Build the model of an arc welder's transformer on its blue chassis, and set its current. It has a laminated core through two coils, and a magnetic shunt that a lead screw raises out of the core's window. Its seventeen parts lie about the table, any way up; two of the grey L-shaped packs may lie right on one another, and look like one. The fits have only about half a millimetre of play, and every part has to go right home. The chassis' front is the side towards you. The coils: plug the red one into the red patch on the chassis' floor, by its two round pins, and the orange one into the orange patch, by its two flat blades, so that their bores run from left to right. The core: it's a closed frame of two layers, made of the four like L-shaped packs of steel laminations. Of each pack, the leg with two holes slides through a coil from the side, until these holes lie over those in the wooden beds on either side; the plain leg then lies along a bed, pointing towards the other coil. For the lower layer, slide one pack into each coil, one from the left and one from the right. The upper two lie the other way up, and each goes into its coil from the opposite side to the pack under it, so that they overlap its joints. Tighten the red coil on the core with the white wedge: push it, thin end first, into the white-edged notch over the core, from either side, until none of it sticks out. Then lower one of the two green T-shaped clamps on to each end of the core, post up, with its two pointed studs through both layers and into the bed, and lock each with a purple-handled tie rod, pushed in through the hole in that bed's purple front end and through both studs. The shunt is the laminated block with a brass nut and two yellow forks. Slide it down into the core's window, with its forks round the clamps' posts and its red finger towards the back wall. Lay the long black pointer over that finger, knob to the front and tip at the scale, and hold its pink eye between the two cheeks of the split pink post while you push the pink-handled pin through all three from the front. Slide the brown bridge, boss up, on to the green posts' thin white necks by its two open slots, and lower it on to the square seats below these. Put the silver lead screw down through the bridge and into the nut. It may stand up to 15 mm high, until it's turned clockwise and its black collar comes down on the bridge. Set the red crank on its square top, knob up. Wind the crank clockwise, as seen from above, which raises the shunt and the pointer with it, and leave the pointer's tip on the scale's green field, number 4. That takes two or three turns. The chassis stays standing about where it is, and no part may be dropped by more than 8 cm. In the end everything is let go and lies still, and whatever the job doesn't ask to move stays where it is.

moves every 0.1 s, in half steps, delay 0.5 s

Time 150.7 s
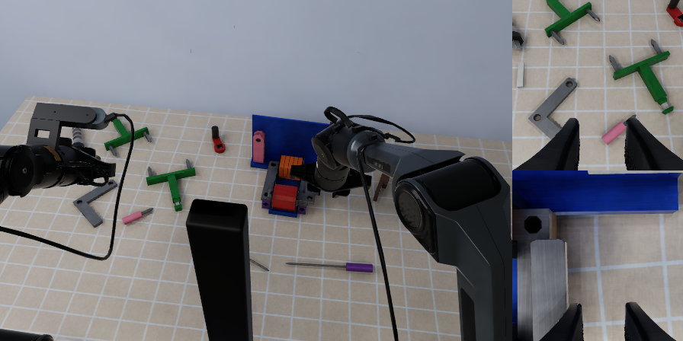C548 R536682403505594535598501483026 L435642383509569572599501487025

R493512495
R497512494
R497512494
R497512494
R497512494
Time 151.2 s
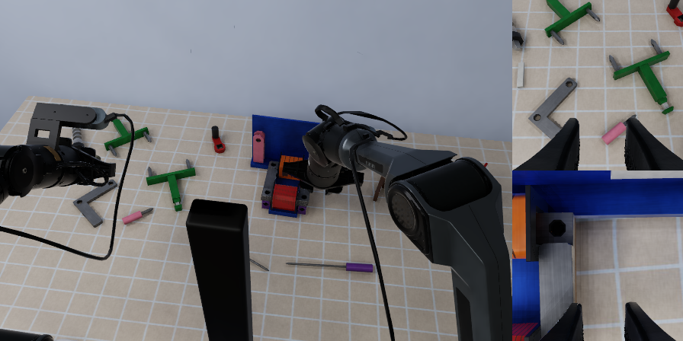C548 R533682404505594535598501483026 L435642383509569572599501487025

R497512496
R497508496
R495506497
R496502499
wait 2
R508480499 L495510507485484492515
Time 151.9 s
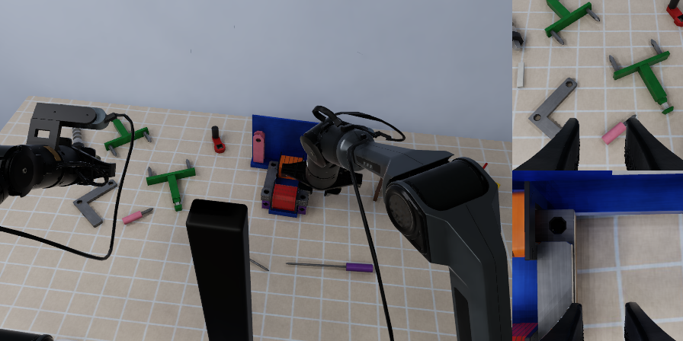C548 R533683403506594534598500482026 L435642383509569572599501487025

R520458497 L492522511467468483515
R536422495502500500500 L478550517452438477507
R550390496506500501500 L469574521442418476500
R583370485510502502500 L457596523445402486500
R607364474515502504500 L449610522450396493500
R626374452518502501500 L451610522468414501500
